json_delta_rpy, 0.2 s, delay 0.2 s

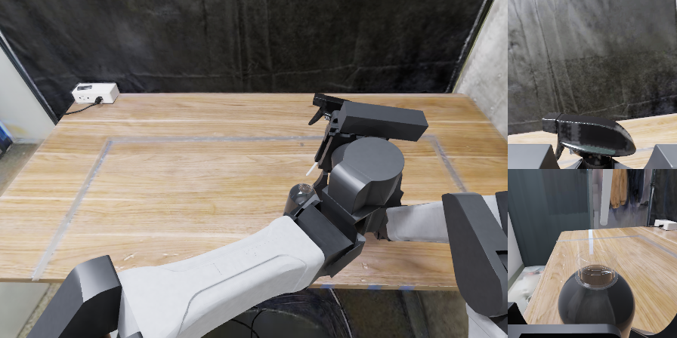R 427 -64 70, 13 99 -9, 99 -13 -3, 56. L 428 -113 306, 99 -8 10, -6 -99 -11, 28. Camera 34 21 635, 69 1 -73, 1 -100 -1

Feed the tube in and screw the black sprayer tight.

{"right": {"grip": 0.20}, "left": {"position": {"x": 0.0, "y": 0.0, "z": -0.3}, "rotation": {"roll": 0.1, "pitch": 0.0, "yaw": 0.0}, "grip": 0.00}}
